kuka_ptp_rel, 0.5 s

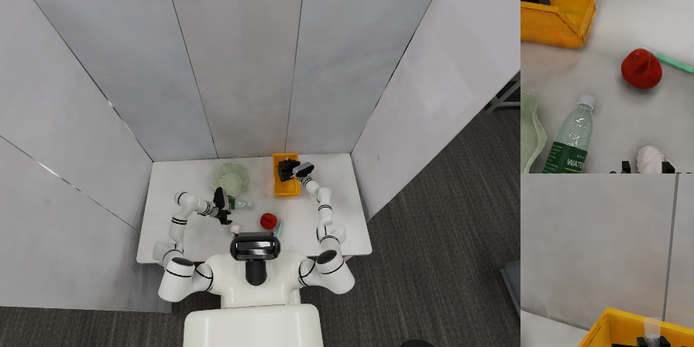R joints 42 114 -68 -26 -76 -31 77, 615 -183 131, 84 40 -37, 43 -90 -1, 15. L joints -27 -108 86 96 127 103 -127, 315 133 133, 7 -41 -91, -99 -17 0, 37. Camera -120 -20 1400, 47 -1 -88, -4 -100 -1

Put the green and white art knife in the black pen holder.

R: PTP_REL {A1 -0.57, A2 0.45, A3 -0.25, A4 -1.26, A5 -0.29, A6 0.33, A7 -0.08}
R: GRIP(28.1)
L: GRIP(35.9)
